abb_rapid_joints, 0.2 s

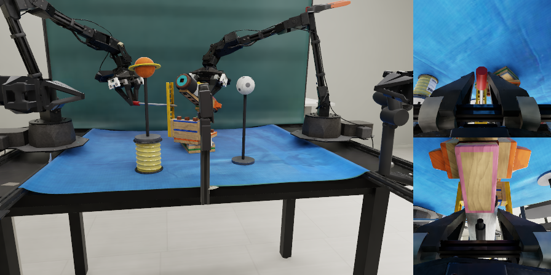R joints -25 13 3 34 70 89, 87 -31 182, -43 33 -84, -59 -81 -2, 43. L joints 40 -15 37 -17 64 -99, 133 224 162, -15 -24 -96, 83 -56 1, 15. Camera -979 107 274, 96 -14 -22, -15 -99 0
T_ROB_R: MoveAbsJ [-25.3,13.2,3.4,34.0,69.6,89.4], vmax, fine, tool0;
T_ROB_R: g_MoveTo 42.8;
T_ROB_L: MoveAbsJ [40.1,-15.2,36.8,-17.5,64.3,-99.0], vmax, fine, tool0;
T_ROB_L: g_MoveTo 14.5;

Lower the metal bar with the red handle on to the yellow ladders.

T_ROB_R: g_MoveTo 30.6;
T_ROB_L: MoveAbsJ [35.6,-14.2,35.7,-16.9,63.1,-103.3], vmax, fine, tool0;
T_ROB_L: g_MoveTo 0.0;
